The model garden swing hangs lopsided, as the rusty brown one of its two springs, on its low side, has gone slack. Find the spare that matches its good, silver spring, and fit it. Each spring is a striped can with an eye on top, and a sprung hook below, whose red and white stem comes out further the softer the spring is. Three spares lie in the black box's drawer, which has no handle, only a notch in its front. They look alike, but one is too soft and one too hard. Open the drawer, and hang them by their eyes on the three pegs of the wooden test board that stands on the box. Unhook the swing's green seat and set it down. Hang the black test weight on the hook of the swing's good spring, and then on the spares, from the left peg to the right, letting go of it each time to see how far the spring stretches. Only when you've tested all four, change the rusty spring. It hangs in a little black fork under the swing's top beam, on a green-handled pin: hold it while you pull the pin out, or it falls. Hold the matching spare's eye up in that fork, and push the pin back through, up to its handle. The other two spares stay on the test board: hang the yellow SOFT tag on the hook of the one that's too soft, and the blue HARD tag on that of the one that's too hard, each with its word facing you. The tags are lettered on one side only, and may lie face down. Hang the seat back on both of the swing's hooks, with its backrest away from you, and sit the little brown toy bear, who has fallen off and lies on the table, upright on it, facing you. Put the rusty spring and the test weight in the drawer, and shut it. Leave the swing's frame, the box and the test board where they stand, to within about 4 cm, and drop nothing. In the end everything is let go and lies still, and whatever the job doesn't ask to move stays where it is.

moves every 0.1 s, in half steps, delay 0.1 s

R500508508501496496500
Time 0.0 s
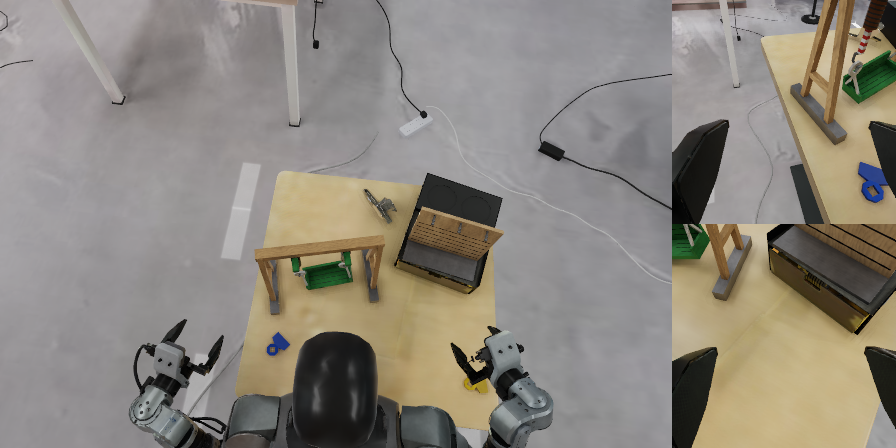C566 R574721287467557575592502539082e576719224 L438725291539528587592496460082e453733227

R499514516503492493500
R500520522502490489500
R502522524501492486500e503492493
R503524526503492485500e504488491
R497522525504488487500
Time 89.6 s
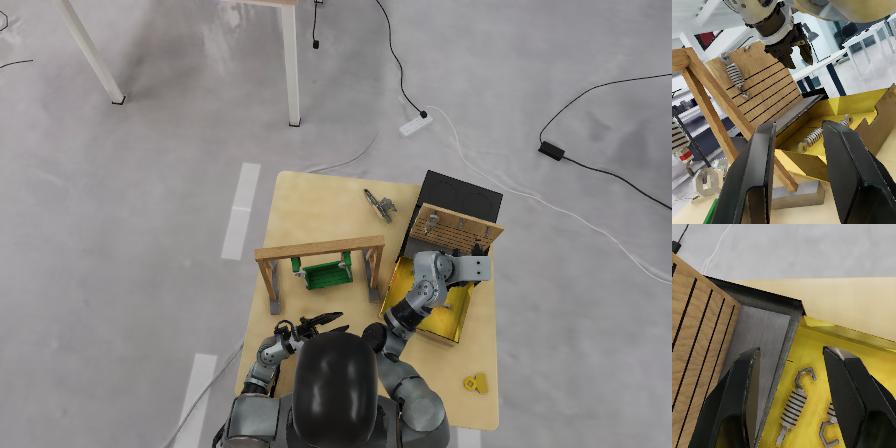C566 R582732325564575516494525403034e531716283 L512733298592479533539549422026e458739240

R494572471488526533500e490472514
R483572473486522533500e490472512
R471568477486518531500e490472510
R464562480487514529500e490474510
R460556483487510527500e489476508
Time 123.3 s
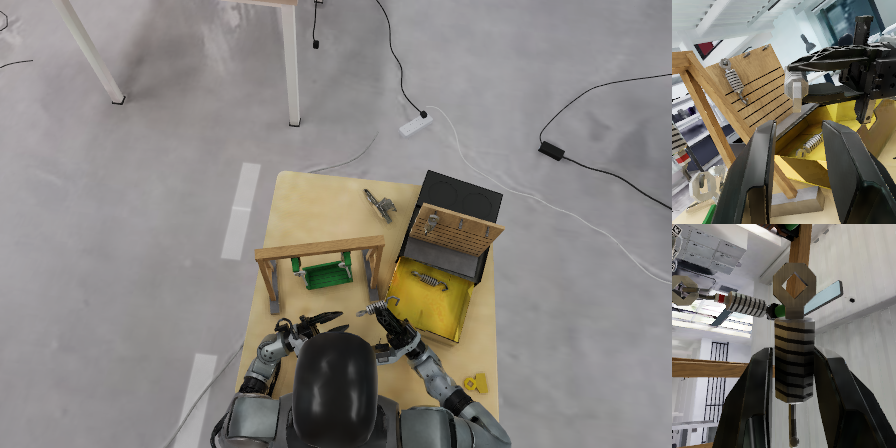C566 R528730307433464566496414449020e579721240 L512733298592475529538548421026e457739244

R519476517492506522490
R521478516490506522490
R522480518490506524490
R524478520489506527490
R517482515492504520490
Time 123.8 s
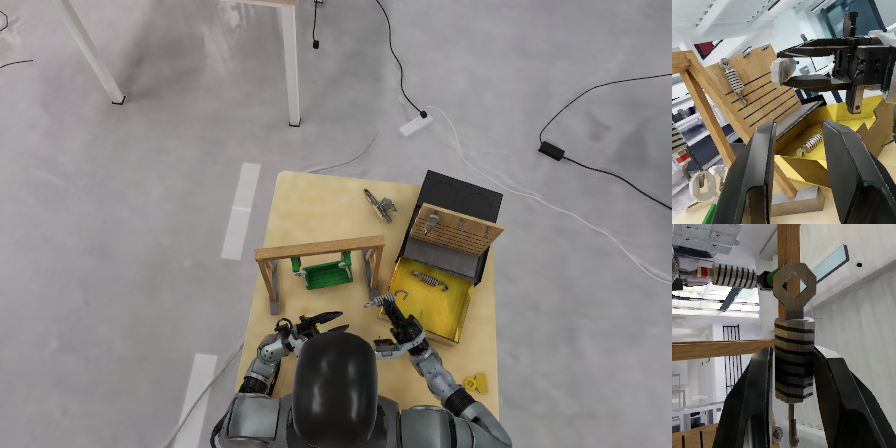C566 R532726310443459572508411456020e579721239 L512733298592475529538548421026e456739244

R517480515494504522490
R519482517492506522490
R524480520491506526490
R517482515494504520490
R517486515494504522490
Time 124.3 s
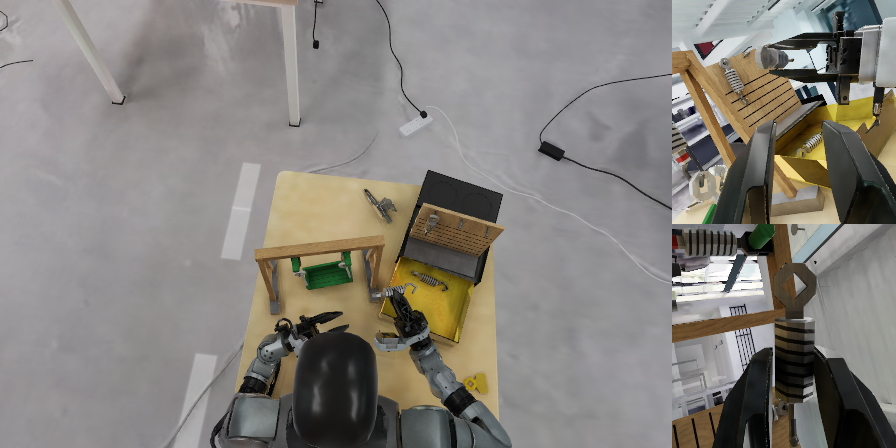C566 R537722314454456577520410461020e579721239 L512733298592475529538548421026e456739244

R520484519493506526490
R524484522491506528490
R526488521491506530490
R526490521492504532490
R524494522493504530490
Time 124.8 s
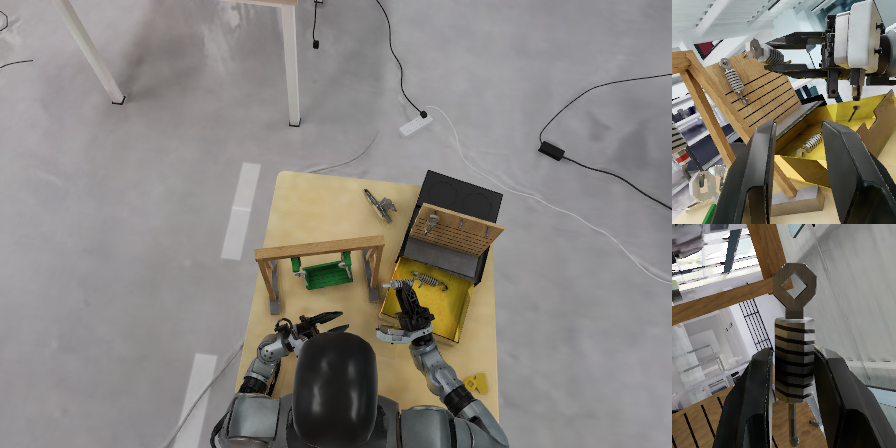C566 R541720317466454582536413466020e578722240 L512733298592475529538548421026e456739244

R527498523493506530490
R527500523494506532490
R526500521493504530490
R526500521493504530490
R528500521494504532490
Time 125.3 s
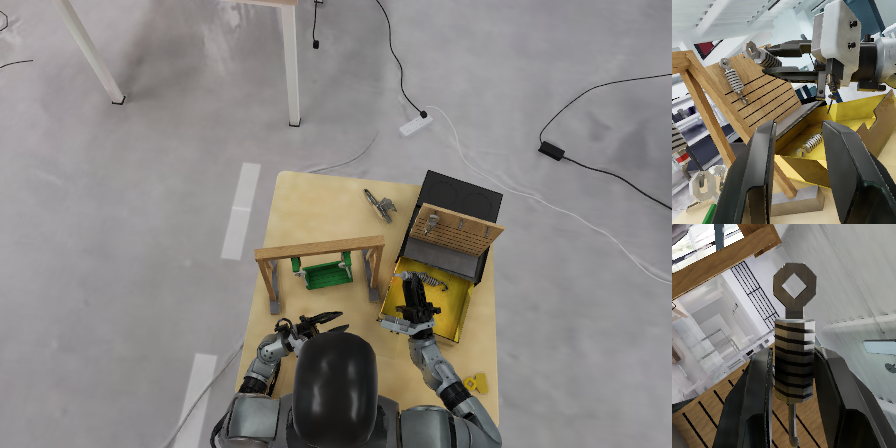C566 R547721322480453586553421469020e576725242 L512733298592475530538548421026e456739244

R526500521496504531490
R526500521495504529490
R526500521496502531490
R526500521496502531490
R527500523496502531490
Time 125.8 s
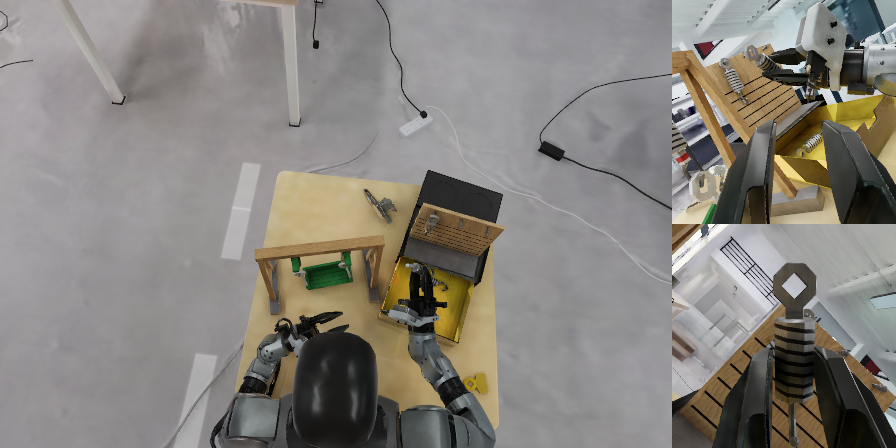C566 R552722326494455589569434471020e574726243 L512733298592475530538548421026e456739244

R527498523498502531490
R526498521498502531490
R526496521498502531490
R526492521498502533490
R526492521500502531490
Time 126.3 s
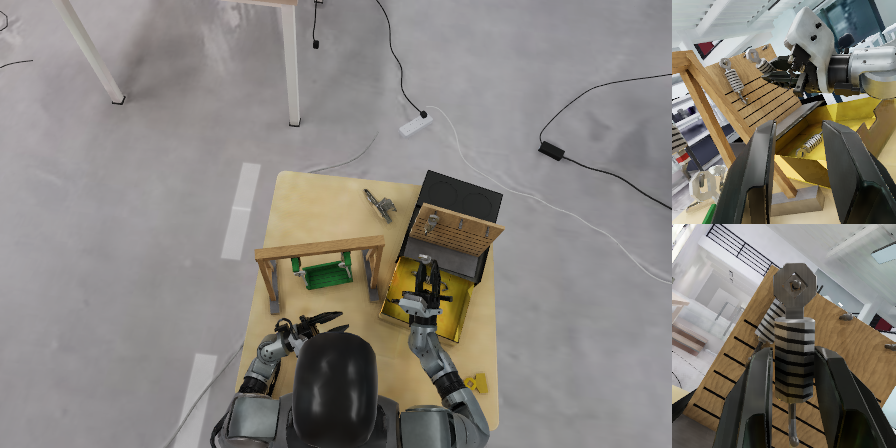C566 R558723331507458591582450471020e572728246 L512733298592475530538548421026e456739244

R524490522502502530490
R524488520501500528490
R522488518501500526490
R517488515502500522490
R515488515504500520490
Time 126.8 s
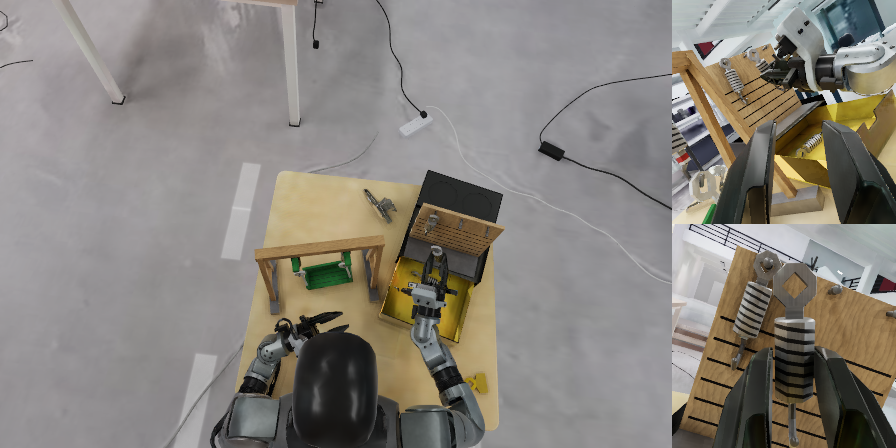C566 R563722335517463591590467470020e571729248 L512733298592475530538548421026e456739244

R515488513504500520490
R515488513504500520490
R512486512503498518490
R510486512503498516490
R510486510505498513490
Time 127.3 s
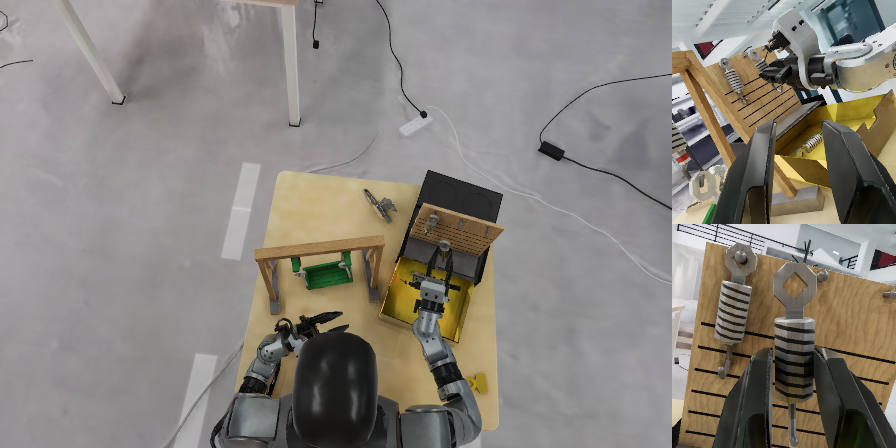C566 R566721337522466591593480470020e570729250 L512733298592475530538548421026e456739244

R506486509504500509490
R505488507503500507490
R503488507503500507490
R503486507504498509490
R504486509504498509490
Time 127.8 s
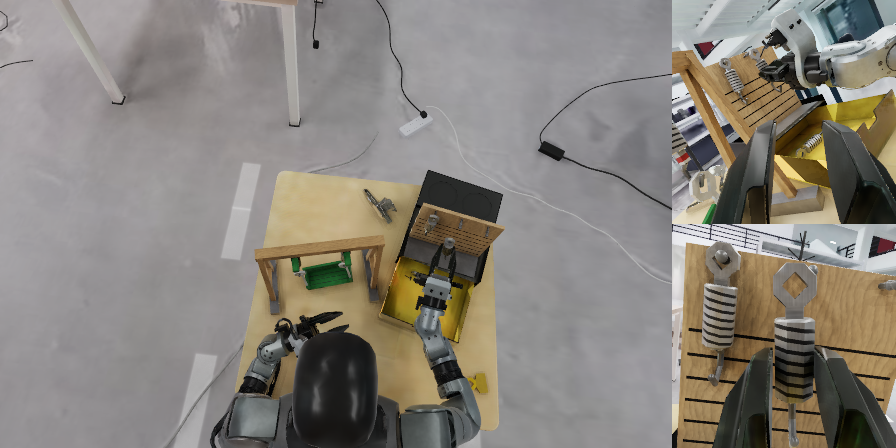C566 R568721338525468591594486469020e570729251 L512733298592475530538548421026e456739244

R506486509504498509490
R504486509506498509490
R505488507506500509490
R505486507505500507490
R503486507505500507490
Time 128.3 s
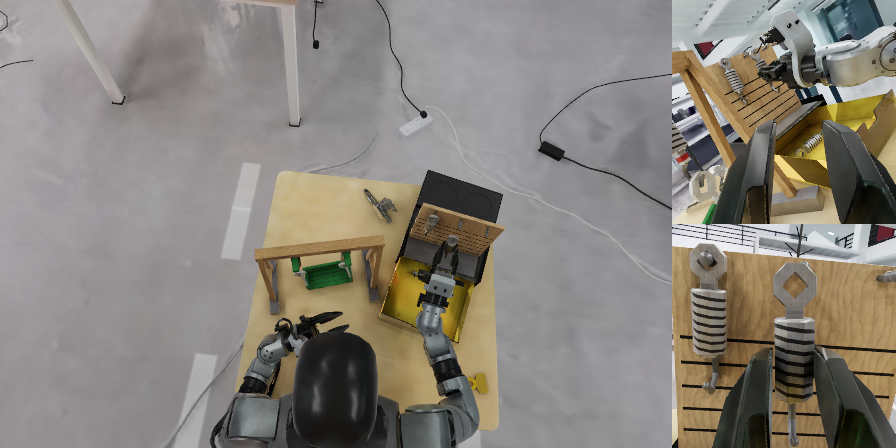C566 R570721340527469591595493469020e569729252 L512733298592475530538548421026e456739244

R503486507503498507490
R503488507503498507490
R505486507503498507490
R503484507505498507490
R501486506505498505490
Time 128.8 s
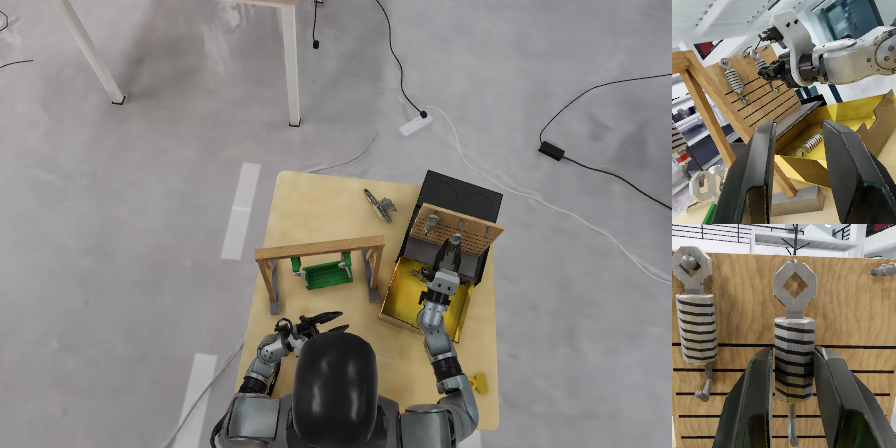C566 R571720341529471591595498469020e569729252 L512733298592475530538548421026e456739244

R499486504
R496486503
R496486503
R496486503
R496486503
R496486503
R496486503
R496488503
